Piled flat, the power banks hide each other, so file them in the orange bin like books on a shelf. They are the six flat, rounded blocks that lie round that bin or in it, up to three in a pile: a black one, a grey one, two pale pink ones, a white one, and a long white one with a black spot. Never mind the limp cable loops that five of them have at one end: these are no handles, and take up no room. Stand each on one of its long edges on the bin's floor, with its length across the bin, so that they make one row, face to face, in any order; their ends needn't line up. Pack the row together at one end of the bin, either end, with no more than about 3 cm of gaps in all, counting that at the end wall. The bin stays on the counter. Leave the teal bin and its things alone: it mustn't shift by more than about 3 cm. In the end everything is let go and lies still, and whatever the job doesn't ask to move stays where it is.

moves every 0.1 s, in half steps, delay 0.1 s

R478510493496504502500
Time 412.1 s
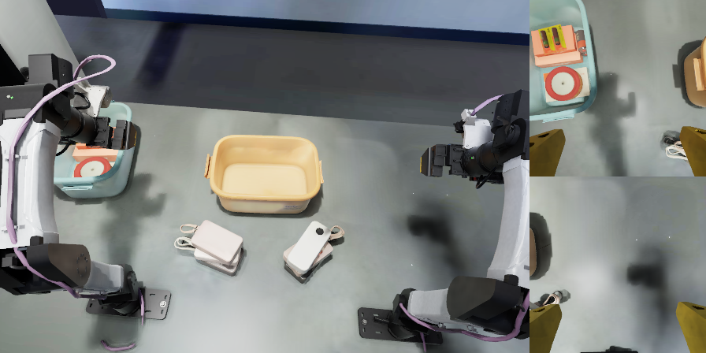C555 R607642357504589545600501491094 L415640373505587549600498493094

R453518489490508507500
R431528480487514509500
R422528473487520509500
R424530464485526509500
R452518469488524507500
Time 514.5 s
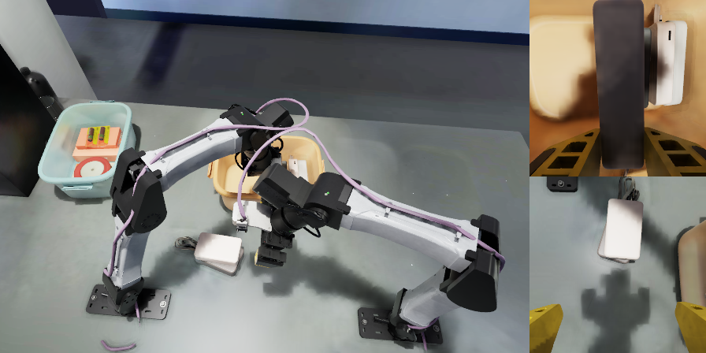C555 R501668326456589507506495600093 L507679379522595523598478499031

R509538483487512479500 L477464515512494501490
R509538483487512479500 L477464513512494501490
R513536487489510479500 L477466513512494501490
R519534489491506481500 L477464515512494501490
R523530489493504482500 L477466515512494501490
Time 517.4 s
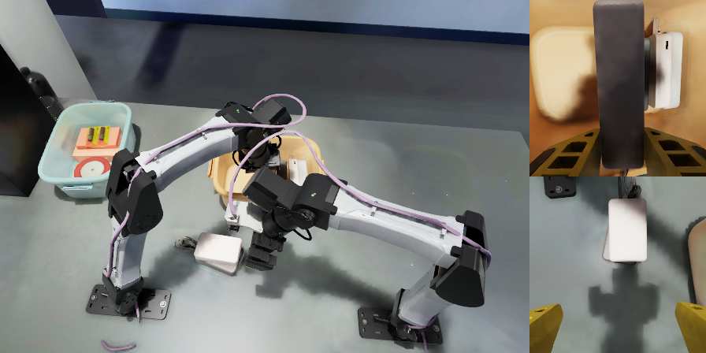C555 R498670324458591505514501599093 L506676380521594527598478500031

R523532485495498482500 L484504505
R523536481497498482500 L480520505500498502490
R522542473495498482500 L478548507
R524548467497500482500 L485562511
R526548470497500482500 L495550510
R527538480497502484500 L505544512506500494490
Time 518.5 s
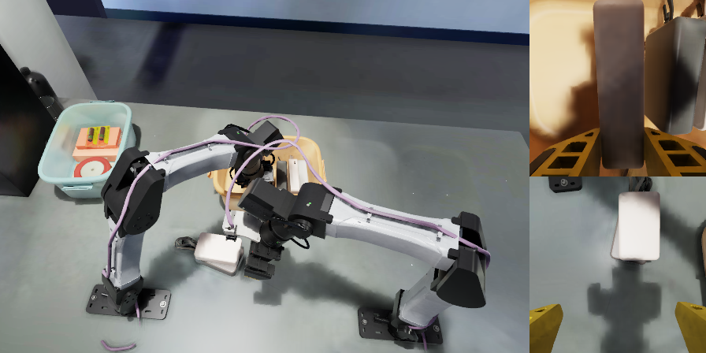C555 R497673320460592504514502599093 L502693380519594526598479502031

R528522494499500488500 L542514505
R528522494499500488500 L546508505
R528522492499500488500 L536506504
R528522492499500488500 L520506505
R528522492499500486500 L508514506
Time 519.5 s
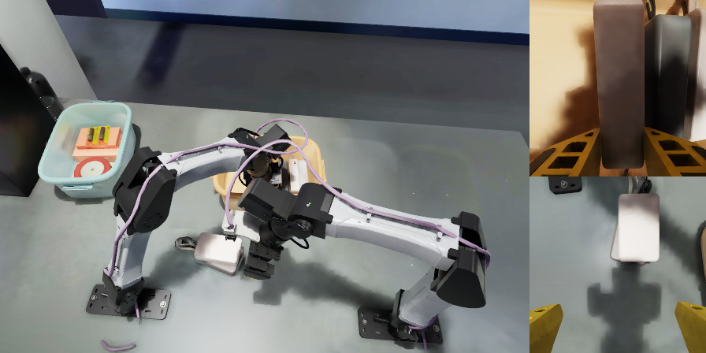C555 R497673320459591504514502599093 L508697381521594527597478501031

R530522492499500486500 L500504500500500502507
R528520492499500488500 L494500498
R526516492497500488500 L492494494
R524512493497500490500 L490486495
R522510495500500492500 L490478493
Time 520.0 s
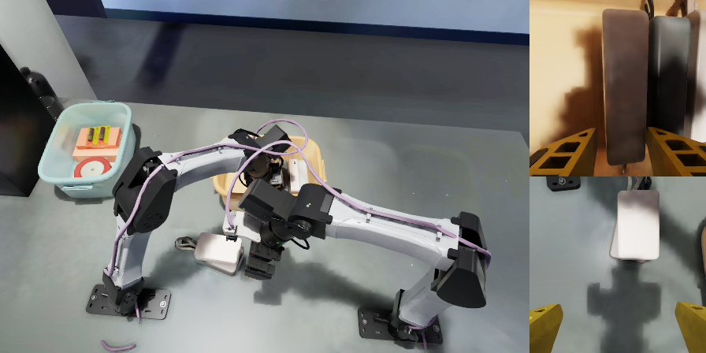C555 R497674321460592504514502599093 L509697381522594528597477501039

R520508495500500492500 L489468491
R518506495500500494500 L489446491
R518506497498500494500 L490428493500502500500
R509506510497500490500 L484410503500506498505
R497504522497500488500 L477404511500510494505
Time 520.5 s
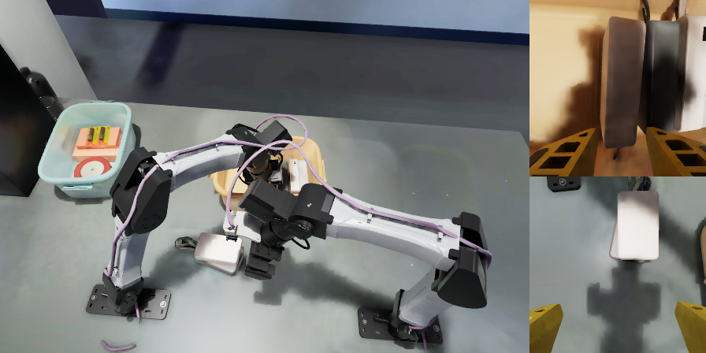C555 R498673321460591504514501599093 L508691381522594527597477501040

R488504531497500484500 L471404516500512494500
R482528537497500482500 L465410520500516494508
R484552533495498476500 L467412520500520492508
R488562529495498476500 L471418518500522492500
R493552522497498480500 L477438509498520494500
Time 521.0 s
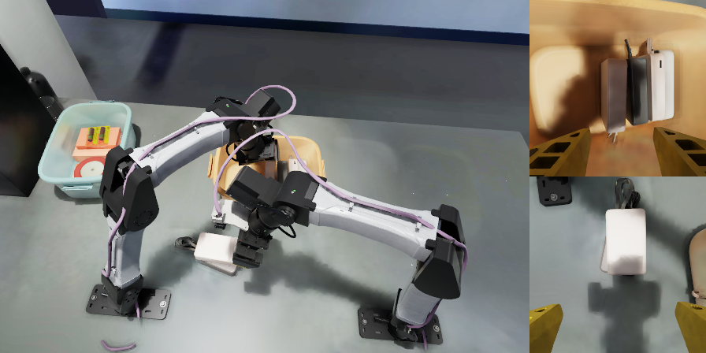C555 R491673327461592505515501599093 L504673387530591529595470496051

R499548516497498484500 L482446503498520494507
R503544510499498488500 L486456499496518496507
R500546508499498490500 L488460501498516496500
R500546508499498490500 L490466505498514496500
R502550506499498488500 L490482503496512500500
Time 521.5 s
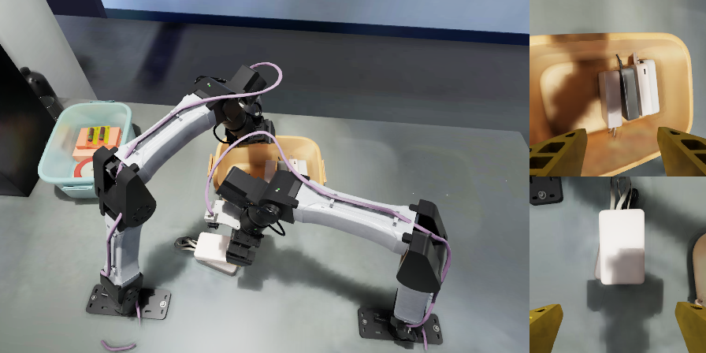C555 R488677329463593504515502599093 L500661391537588529593465489057

R508552506497498486500 L492490500494512500500
R510552503497498486500 L496498502494510502500
R512552501497498486500 L496506502494510502500
R512552501497498486500 L498506504494510502500
R510552501497498486500 L496504504494510500500
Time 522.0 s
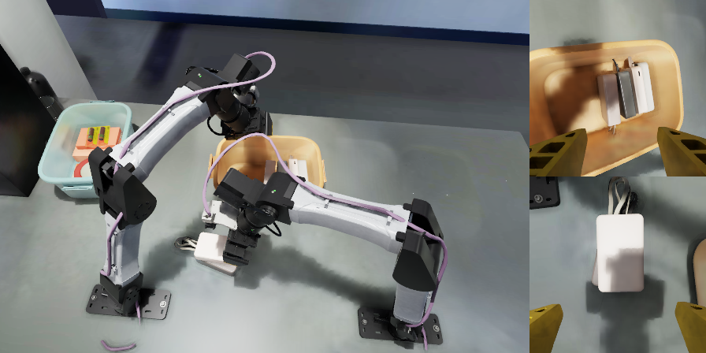C555 R486680330463593505515501599093 L499656392540587529592463485057

R512548501497498486500 L498504506494508500500
R514544499497498486500 L500510502494506502500
R516542499497498486500 L502514500494506502500
R518542499497498486500 L504516498494506502500
R518542499497498486500 L504516500494506502500
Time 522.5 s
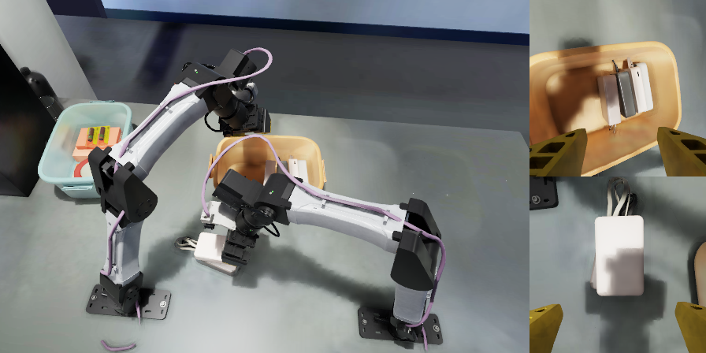C555 R485681330462593505515501599093 L498654393541587528591462484057

R518542499497498486500 L504516500494504502500
R518540499497498486500 L504516500494504502500
R518538499497498486500 L504516502496504502500
R518538497497498486500 L504516502496504502500
R518538497497498486500 L504516502496504502500
R520538497497498486500 L504516502496504502500
R520538497497498486500 L504516502496504502500
R520538497497498486500 L504514500496504502500
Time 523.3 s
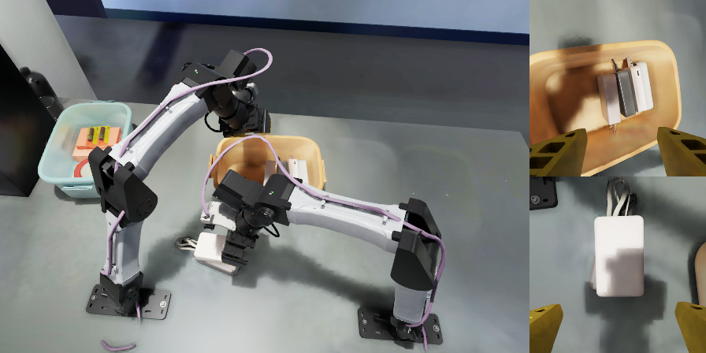C555 R485681330462593505515501599093 L498655393541587527591462484057

R518536499497498486500 L502512500
R518536499497498486500
R516532499497498486500
R516530499497498488500
R516528499497498488500
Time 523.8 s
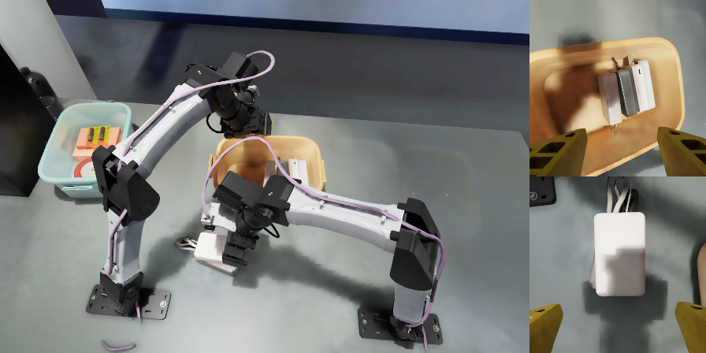C555 R485682330463593504515501599093 L499656393541588526591463483057

R516526499497498488500
R516526499497498488500
R516526499497498488500
R516526499497498488500
R516526499497498488500
R516524499497500490500
R514516499500500492500
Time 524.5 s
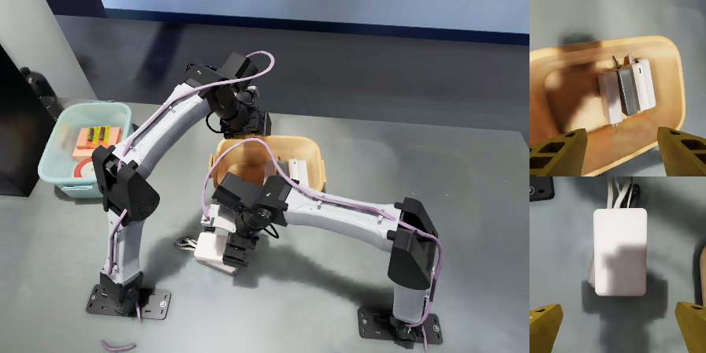C555 R486684330466594504514501599093 L498657393540588525591463483057

R510508499
R506504500
R506504500
R504504498
R504504498
R504504498
R498518500
R492534500500502500500
R484554501
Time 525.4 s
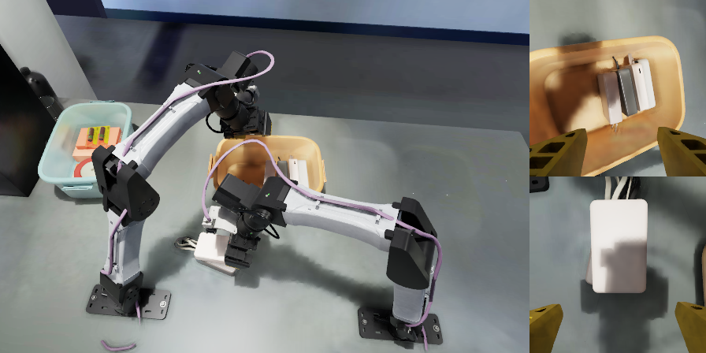C555 R487686330468595504514501599093 L498656393541588525591463483057

R474560504500504504500
R470548506502504506500
R468536508502504508500
R468526506503504510500
R470522504502504508500
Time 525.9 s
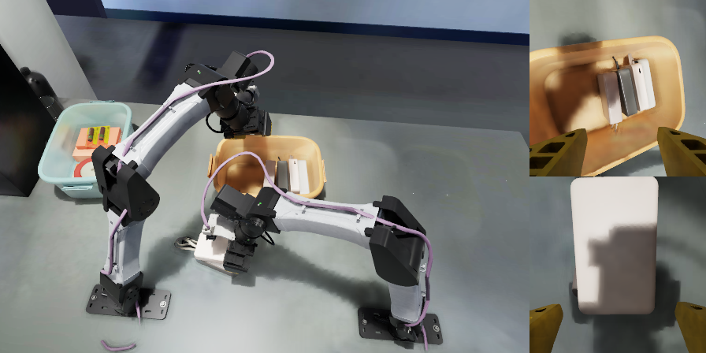C555 R485697331470595503515501599093 L498656393541588525591463483057

R476522499502504506500
R480516497502502506500
R482514497
R482514497
R482516497
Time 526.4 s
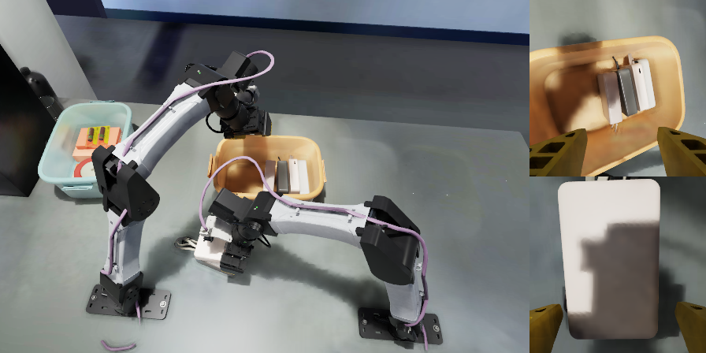C555 R483701332468595505516501599093 L498656393541588525591463483057

R484518495
R486512495
R488506495
R488500495
R490500495
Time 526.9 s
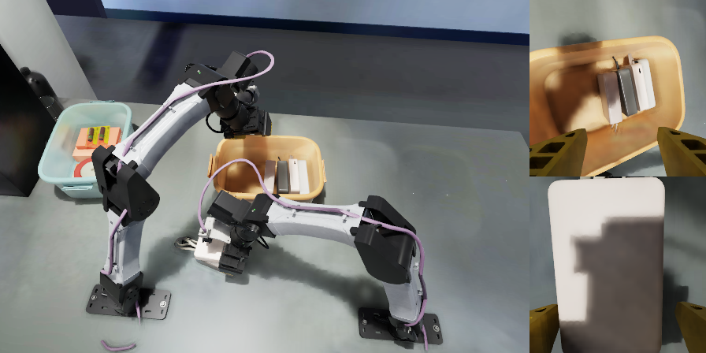C555 R482703332468595505516500599093 L498656393541588525591463483057

R490500495500502502460
R490500495500502502460
R490500495500502502460
R490500495500502502460
R490500497500502502460
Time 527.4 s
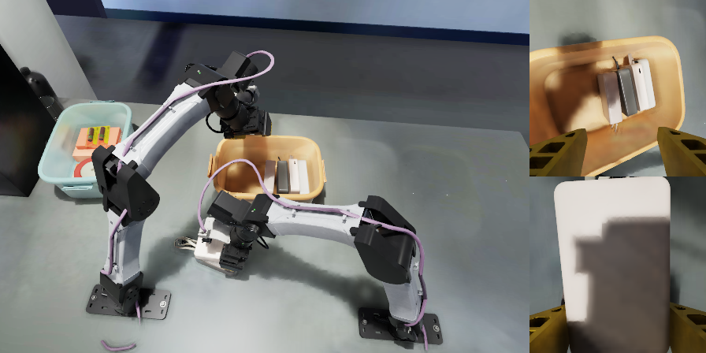C555 R482703332468595504516501599070 L498656393541588525591463483057

R492500496500502502460
R492500496
R492500496
R492500496
R492500496
R492500496
R492500498
R494500498
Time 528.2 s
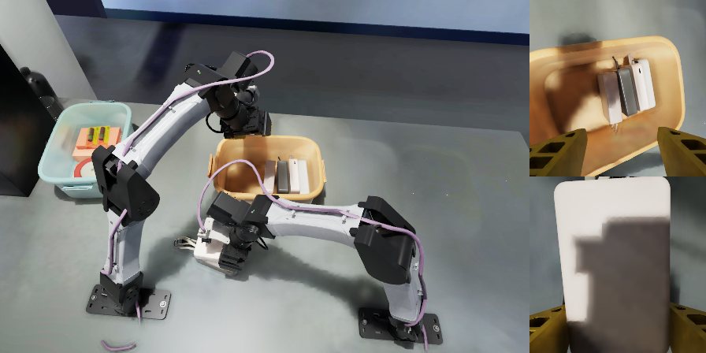C555 R482703332468595505517501599070 L498656393541588525591463483057

R494498500
R494500500
R498474502
R500446504498498502490
R502418504498496502490
R504392506502492506490
R499388510505492512490
